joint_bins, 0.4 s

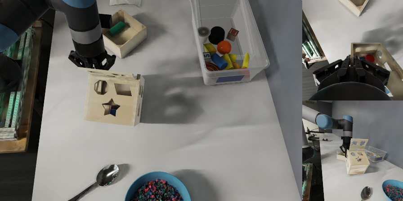R joints -215 -99 117 -111 -97 -114, 406 -156 142, -2 -13 -99, 98 -19 0, 10. Camera 542 -604 841, 2 45 -89, 100 -6 -1

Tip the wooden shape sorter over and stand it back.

137 121 148 102 106 122 0
